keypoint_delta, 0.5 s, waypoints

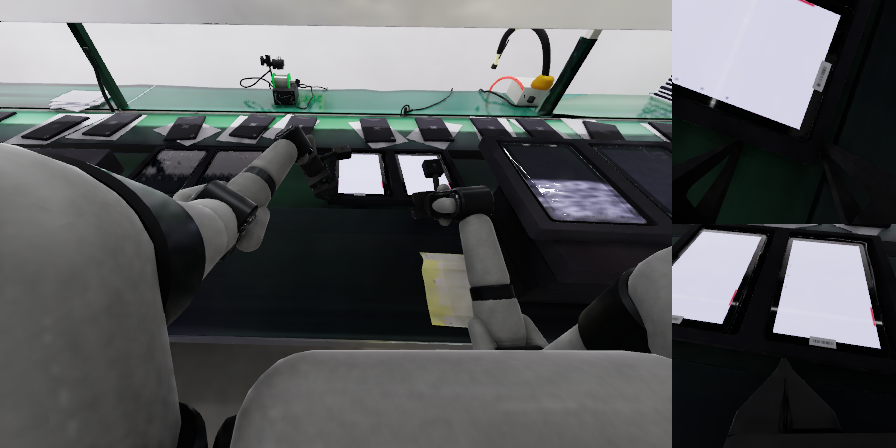R 237 480 538, -10 67 74, 99 1 14, 0. L -16 483 600, 43 90 10, 30 -4 -95, 90. Base. Camera 500, 0 72 69, 100 -1 0

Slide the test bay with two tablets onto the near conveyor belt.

R500500500 L534494500504494499516495493 B500500500
